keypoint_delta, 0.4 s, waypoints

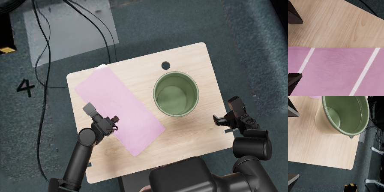R 360 1232 169, -28 82 50, 86 -2 51, 107. L -182 1394 98, 0 100 1, 74 0 68, 98. Camera 1457, 0 98 18, 100 0 0

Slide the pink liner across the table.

L501550501449500452550499545
